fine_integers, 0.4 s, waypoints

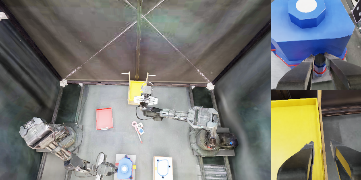R 292 -61 141, 81 -5 -58, -6 -100 1, 20. L -187 120 82, -9 -84 -53, -99 10 1, 12. Camera -167 16 1135, 44 0 -90, 2 -100 1
29239,-6089,14100,27642,-755,14236,1987,-18720,12040,8224,15136,-16685,8317,1244

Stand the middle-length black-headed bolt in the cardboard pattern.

29212,-6103,14107,27661,-808,14313,2024,-18700,12078,12256,15112,-16726,8352,0
